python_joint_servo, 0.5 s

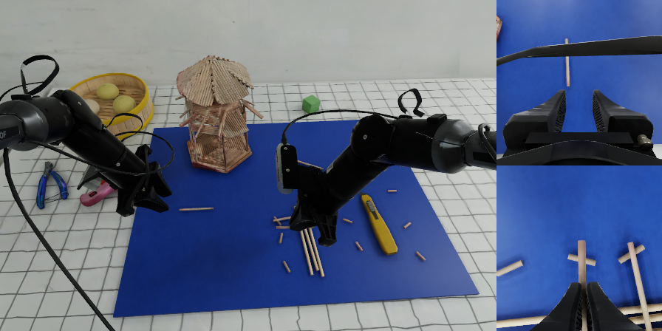R joints 28 110 -71 29 47 -77, 308 -34 57, -1 40 -92, 100 -1 -2, 2. L joints 1 111 -76 -31 65 -72, 364 213 64, -3 -46 -89, -100 2 2, 28. Camera 27 60 535, 66 -2 -75, -3 -100 0
right.servo_j([0.488, 1.914, -1.243, 0.504, 0.821, -1.338])
right.gripper.move(0.002)
left.servo_j([0.011, 1.945, -1.330, -0.546, 1.127, -1.255])
left.gripper.move(0.028)

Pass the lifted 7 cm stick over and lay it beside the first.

right.servo_j([0.614, 1.973, -1.406, 0.404, 0.823, -1.002])
right.gripper.move(0.000)
left.servo_j([-0.156, 1.897, -1.295, -0.576, 1.087, -1.348])
left.gripper.move(0.024)
